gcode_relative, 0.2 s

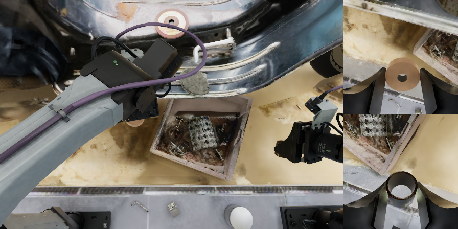R 200 -246 0, 43 36 -83, 20 -93 -30, 42. L 286 169 62, 36 23 -90, 22 -96 -16, 52. Camera 119 76 552, 31 -1 -95, -1 -100 1

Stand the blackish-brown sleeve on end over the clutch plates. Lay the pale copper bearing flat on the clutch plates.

T1 G91 G1 X2.4 Y24.9 Z28.8 A1.3 B-4.8 C6.0 S0.0
T2 G91 G1 X29.9 Y-16.4 Z37.0 A-3.9 B-3.0 C1.6 S11.2
